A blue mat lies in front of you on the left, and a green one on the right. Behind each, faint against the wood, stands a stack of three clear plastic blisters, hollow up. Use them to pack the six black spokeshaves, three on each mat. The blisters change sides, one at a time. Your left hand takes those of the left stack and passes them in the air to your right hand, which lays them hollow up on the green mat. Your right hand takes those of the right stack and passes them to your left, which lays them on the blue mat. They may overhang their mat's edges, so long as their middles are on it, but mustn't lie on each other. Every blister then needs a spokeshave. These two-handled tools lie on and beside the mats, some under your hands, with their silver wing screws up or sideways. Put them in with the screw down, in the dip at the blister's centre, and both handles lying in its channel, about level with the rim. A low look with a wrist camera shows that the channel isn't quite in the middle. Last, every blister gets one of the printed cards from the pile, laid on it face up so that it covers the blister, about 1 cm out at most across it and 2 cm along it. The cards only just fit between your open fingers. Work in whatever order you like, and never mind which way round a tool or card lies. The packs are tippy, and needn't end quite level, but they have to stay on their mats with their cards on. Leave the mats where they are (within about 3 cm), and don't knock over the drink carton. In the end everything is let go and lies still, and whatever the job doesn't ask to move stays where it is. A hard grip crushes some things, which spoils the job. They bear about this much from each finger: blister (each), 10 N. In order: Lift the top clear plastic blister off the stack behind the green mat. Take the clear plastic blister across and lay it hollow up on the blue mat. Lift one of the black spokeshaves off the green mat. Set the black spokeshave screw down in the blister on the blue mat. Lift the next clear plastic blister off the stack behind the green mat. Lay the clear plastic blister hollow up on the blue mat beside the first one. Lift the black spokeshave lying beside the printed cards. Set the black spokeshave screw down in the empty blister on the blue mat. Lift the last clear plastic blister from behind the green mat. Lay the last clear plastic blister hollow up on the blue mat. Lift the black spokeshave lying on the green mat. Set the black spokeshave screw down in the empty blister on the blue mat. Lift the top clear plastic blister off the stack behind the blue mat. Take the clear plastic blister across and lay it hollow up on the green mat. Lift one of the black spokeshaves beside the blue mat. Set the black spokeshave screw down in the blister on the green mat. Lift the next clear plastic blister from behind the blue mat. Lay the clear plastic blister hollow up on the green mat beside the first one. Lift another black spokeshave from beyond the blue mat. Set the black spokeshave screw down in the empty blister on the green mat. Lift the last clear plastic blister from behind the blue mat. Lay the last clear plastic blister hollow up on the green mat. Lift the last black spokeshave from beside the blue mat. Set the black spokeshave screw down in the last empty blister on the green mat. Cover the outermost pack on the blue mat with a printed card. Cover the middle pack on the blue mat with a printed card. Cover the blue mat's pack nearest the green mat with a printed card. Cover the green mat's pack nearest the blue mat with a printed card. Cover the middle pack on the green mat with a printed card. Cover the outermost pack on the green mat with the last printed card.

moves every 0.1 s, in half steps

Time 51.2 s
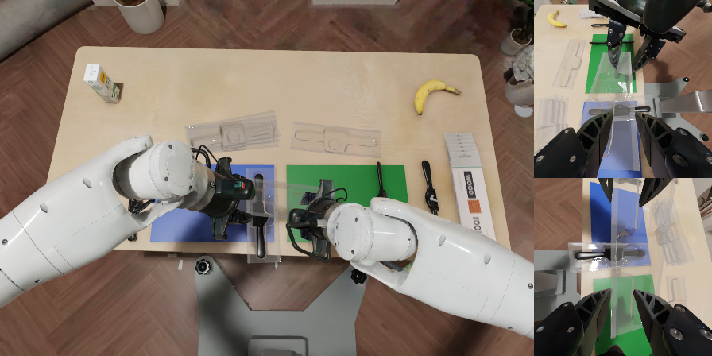C573 R519681289467590530511473596031e600594230 L490668289546589499497500400032e409585234

hold
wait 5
R500500500500500500514
R500500500500500500512
R500500502500500500507
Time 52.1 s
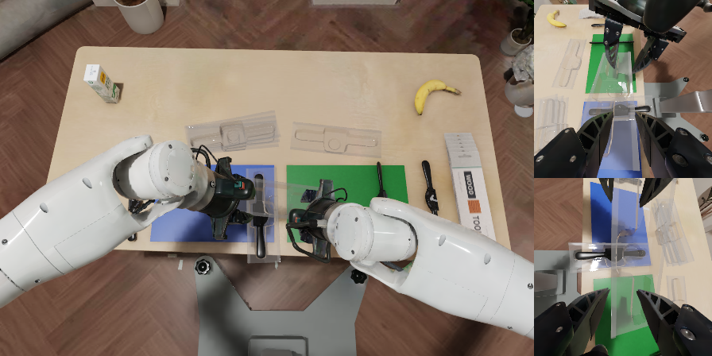C573 R519681288467590529511473596042e600594230 L490668289546589499497500400031e409585234

hold
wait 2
R504494500
R506488498
R518476493500504500500
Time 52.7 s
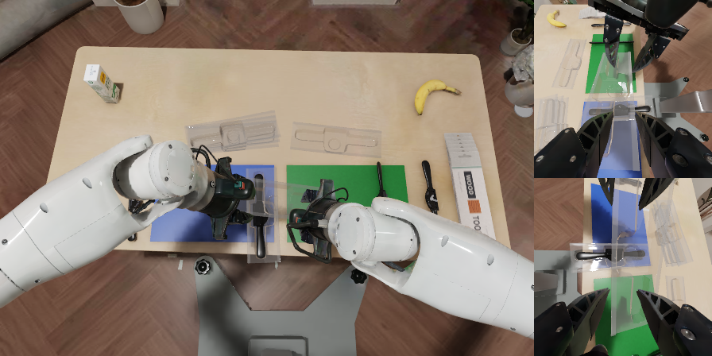C573 R519679288467590529511473596042e601593229 L490668289546589499497500400031e409585234

R527470490500506500500 L498500500
R538474496498512502500 L488496501
R548482501496518504500 L480492501
R555498507496524504500 L472492500502496500500
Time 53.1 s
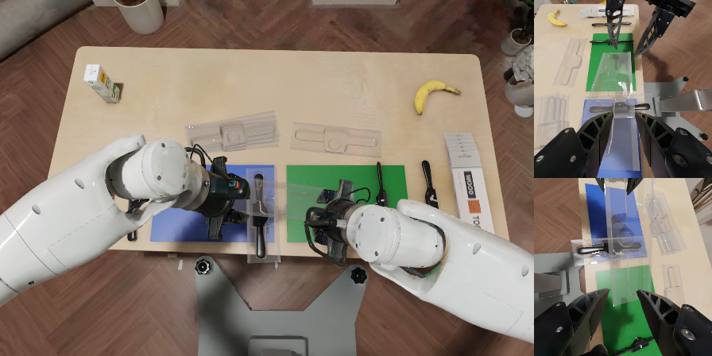C573 R527675287468590531521475595042e606592224 L487667289546589499498500400031e407585233

R557510510498528504500 L470492498502490500500
R557518506496528504500 L476500496504482498500
R556520504494526504500e519504479 L484504493506476494500
R557520508494526504500e515502481 L491512487504470494500
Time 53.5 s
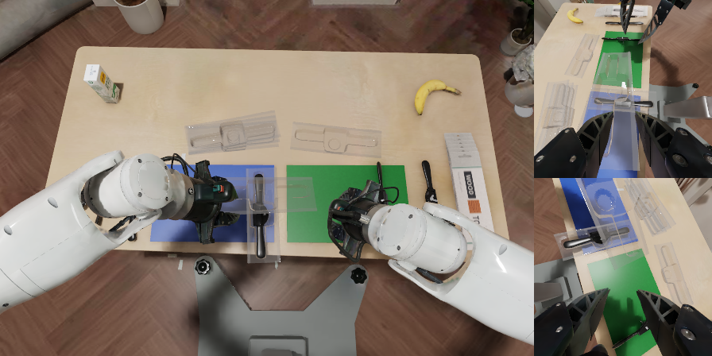C573 R538678289472590534539479589042e611595219 L482668289548587510513504401031e401587226

R561516512496528502500 L497516484504466494500
R561518512496528502500 L499516482505466492500
R559520508494528502500 L499516482505468492500
R559520508494528504500 L499518480504468494500
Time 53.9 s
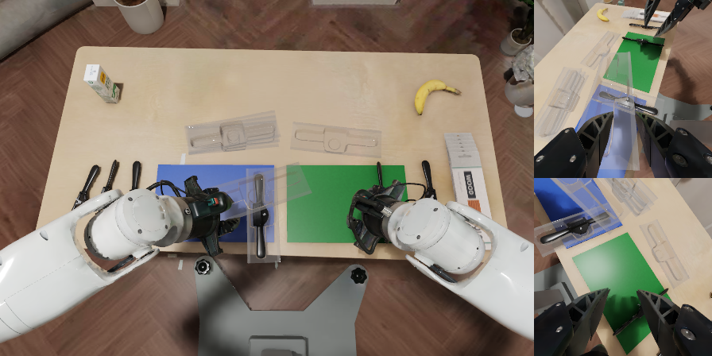C573 R549682291477590536556482581042e614596215 L481671287547584526539507408031e395593219

R559520508496526504500 L499518480504466494500e480534471
R561520508496528504500 L499518482503466492500e482534473
R559520508494528504500 L499520480503468492500
R559520508494528504500e505500490 L499520482506468494500
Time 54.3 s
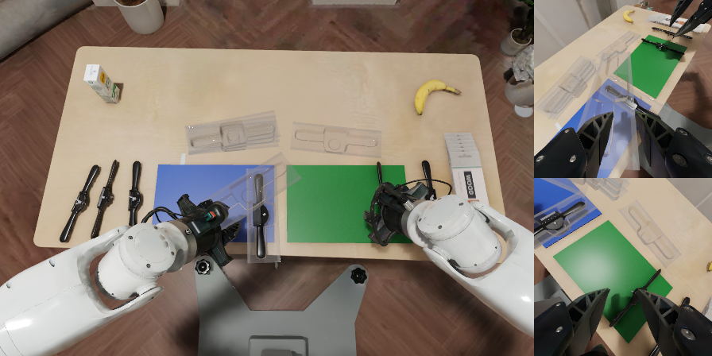C573 R561685293481591537571487569042e616599211 L480674285542580542562509422031e391598215

R559520508496528502500e505498492 L501518482504466494500
R561516512496526502500 L501518480503466492500
R559516512496526504500 L499518482505468492500
R561520508496528502500 L497524480504468494500
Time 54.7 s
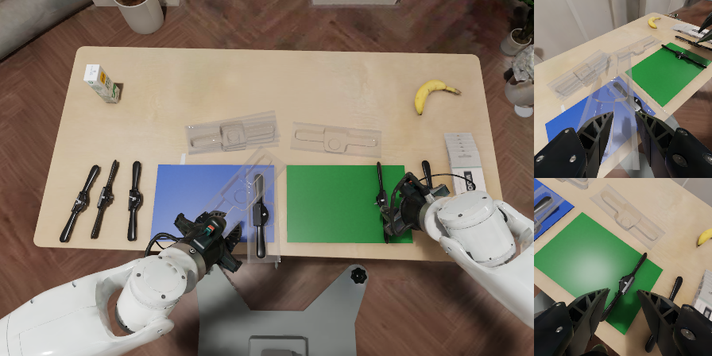C573 R572689296486591538583490554042e617599210 L479677283533576556580508441031e391602214

R559520506494528502500 L499526480504466494500
R559520508494526504500 L501530478504468494500
R561520508496528504500 L500538476502468494500
R559520508496528504500 L500546476501468492500
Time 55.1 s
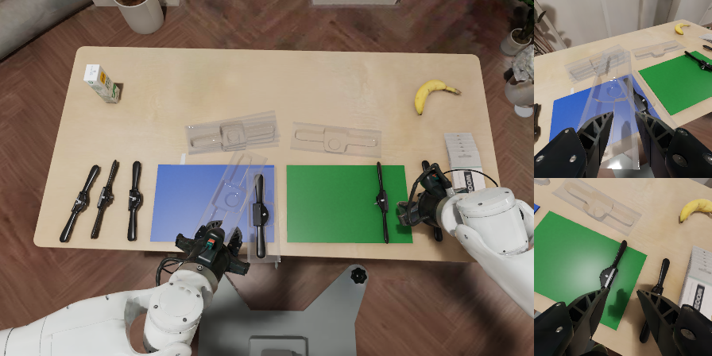C573 R583692297491592537593494537042e617601209 L477682281521571567593506464031e394606219

R559520508494526502500 L500550476503468492500e526552528
R559520508496526502500 L499548480504470494500e528554528
R551518507496524502500 L501540482502472494500
R532512504496516502500 L501524490500484498500
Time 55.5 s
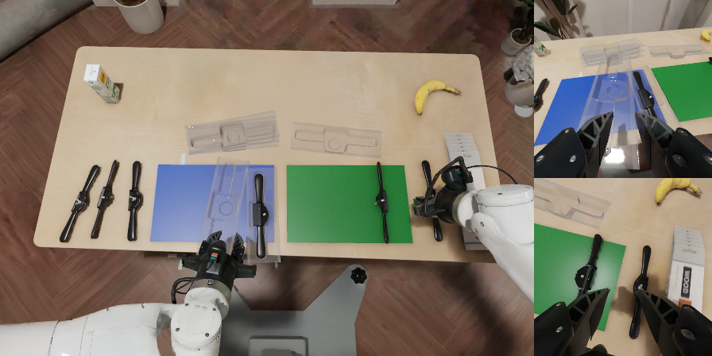C573 R594695299495593536598497521042e617602209 L477690278509569572599503485031e399615224

R526510504498514502500 L504516494500490498500
R526510504498514502500 L500510498502488498500
R528512502498512502500e497494508 L502510496502488498500
R514506501498506500500e497492508 L504506498502494498500
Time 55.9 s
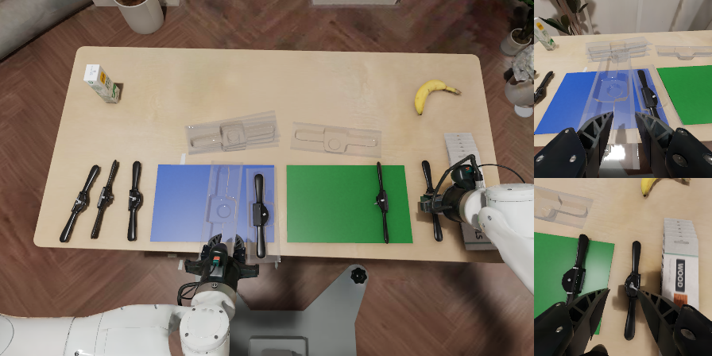C573 R598697300496593535599499513042e617602210 L476692277504568573600502493031e402618227

R514502503498504498500 L504506498500496498500
R512502505500506500500 L500506498
R514504503500508502500 L502506498500496500500
R512506501498506502500 L500508498502492500500
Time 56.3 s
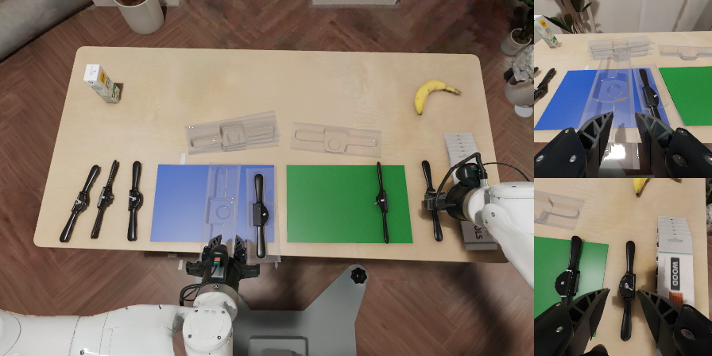C573 R601698300498594535600499508042e616602211 L476693277502567574600501497031e403619227

R514506501498506500500 L502508498502492498500
R510506499 L502506498
R508504499498504500500
R504504500
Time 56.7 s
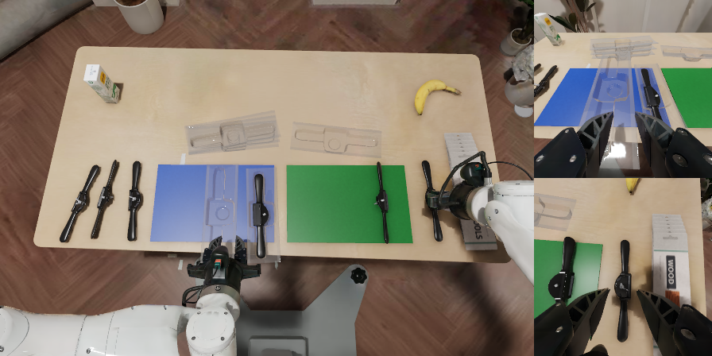C573 R603698301499594534600500505042e616602211 L476694276500567574600500500031e404620228

hold
hold
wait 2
R500504504 L500506498
R501506508 L502510496
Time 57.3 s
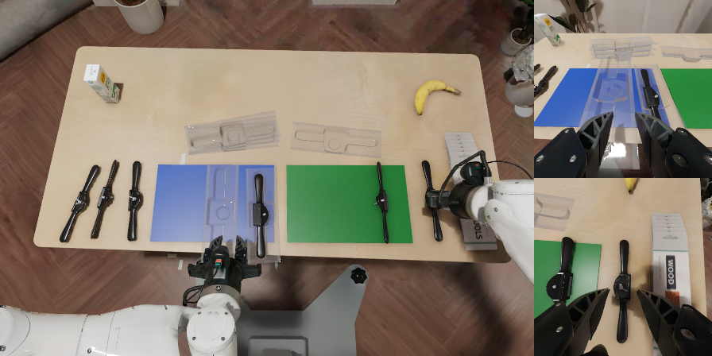C573 R604699301499594534600500505042e615603212 L476695276500567574600500500031e405621228

R499512520 L501522492500500504500
R500518528 L499530492
R498524538 L499534490500500504500
R499528542 L499534490
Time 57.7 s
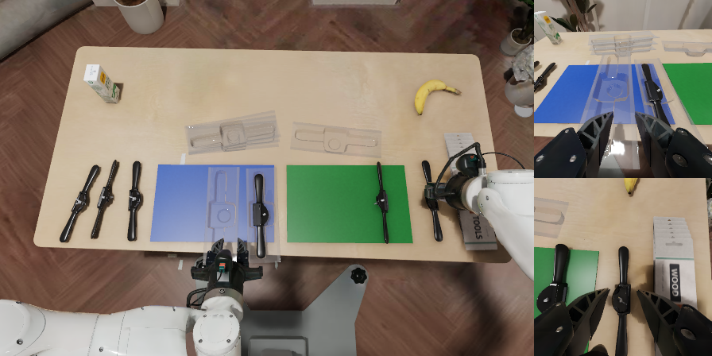C573 R604703308499594534600500504042e611605218 L477700275499566575600502500031e407624229

R498534538500502500500 L499528492
R498534528 L500518496
R497526516 L500510498
R499522510 L500508498
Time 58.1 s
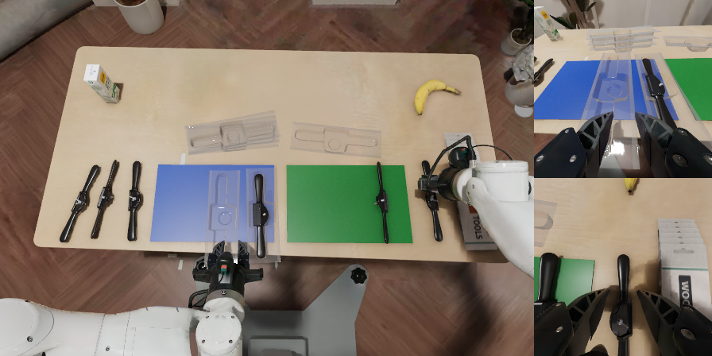C573 R603708313499594534600500503042e606608224 L476703275498566575600503500031e408625230

R501522508 L500508498
R500520504 L502508500
R500518502 L500510500
R500516502 L500510498
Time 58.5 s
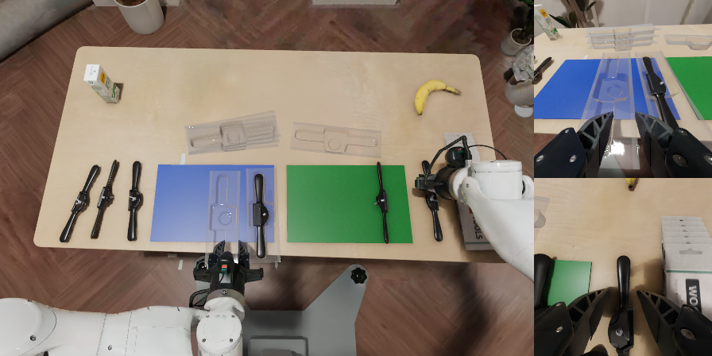C573 R603711314499594534600500503042e604611226 L476705275498566575600503500031e408626230

R500516502 L500508498
R500514500 L500504498
R502512500
R502512500
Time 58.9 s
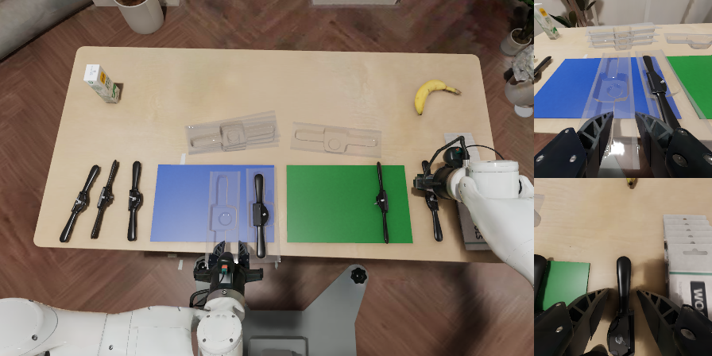C573 R603713315499594534600500503042e603612227 L476705275498566575600503500031e408626230

R502512498
R500510494
R499510492
R499510492
R499510492
R499510492
R499510492
R499510492
R499510492
R499510492
R499510492
R499510492
R499510492
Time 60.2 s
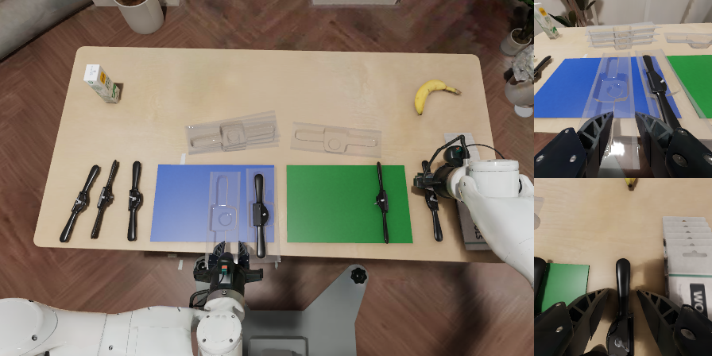C573 R603713316499594535600500503042e602612227 L476705275498566575600503500031e408626230

R499510492498498500460 L500500500500500502511
R499508492498498500460 L500500500500500502511
R505504490498500498472 L502500500500502500507
R505502490498500498477
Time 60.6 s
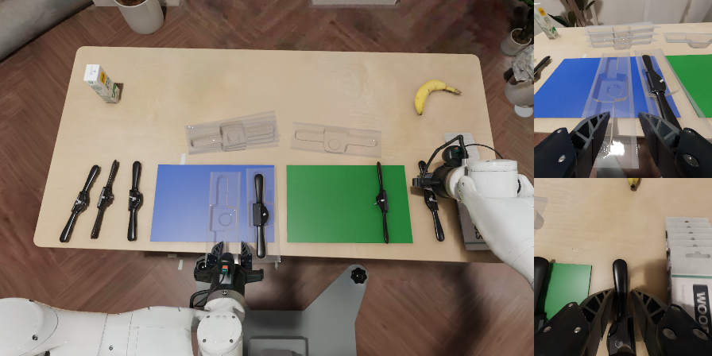C573 R603713316498594535600501504024e602612227 L477705274499566575600503499042e408626230

R505500492498500498477 L498492498
R506498494498500498477 L500484496
R504496494 L503468492500500498500
R504494496 L507456490498500496500
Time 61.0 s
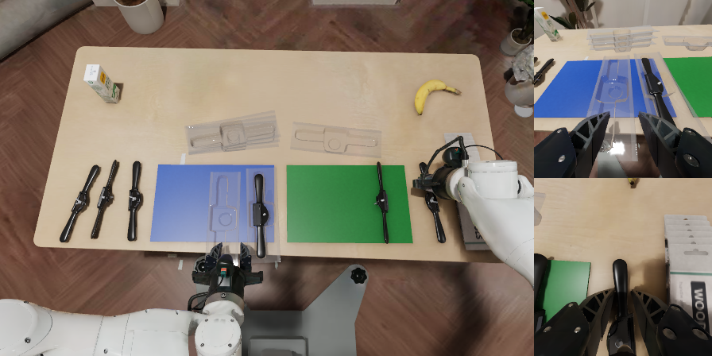C573 R603713315499594534600500504024e603611226 L477701273499567574600503499042e407624229

R504480494 L518454495497504486500
R501466492 L526454500497506478500
R492444495502500506490 L530460506492506472500
R480432493503500512490 L539464512492508466500
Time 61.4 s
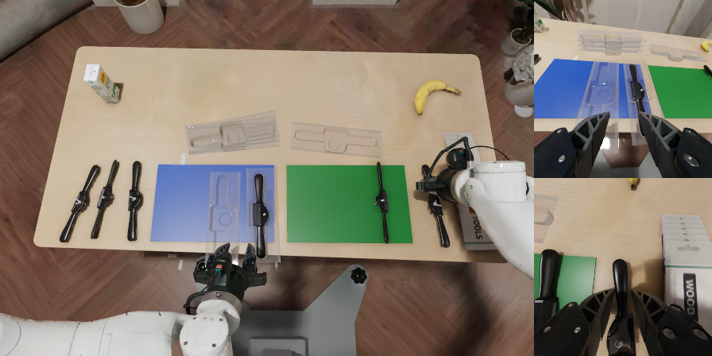C573 R602707311497595532600502504024e607608223 L483693273514569571599485495042e402620225

R462430498503502518490 L535468514494506466500e470488466
R450436501503502522490 L533474512494506470500e476494467
R458450505503500520490 L525484508495504478500
R456454505503500520490 L521484509495504480500
